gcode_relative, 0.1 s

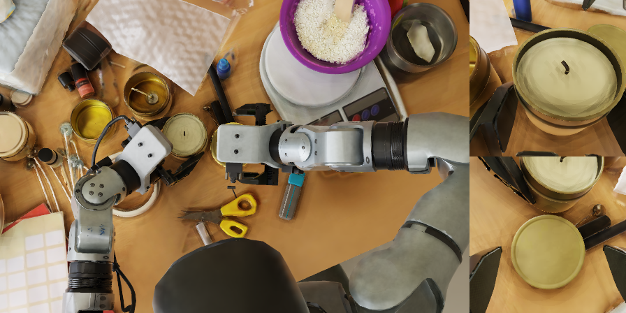R 257 -69 39, 37 48 -79, 89 -41 17, 80. L 294 2 20, 28 -84 -46, -95 -32 1, 64. Camera 105 -8 963, 14 -5 -99, -36 -93 0

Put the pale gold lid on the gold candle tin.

T1 G91 G1 X0.2 Y-0.3 Z-2.9 A0.0 B0.0 C0.0 S81.8
T2 G91 G1 X0.0 Y0.0 Z0.0 A0.0 B0.0 C0.0 S54.6
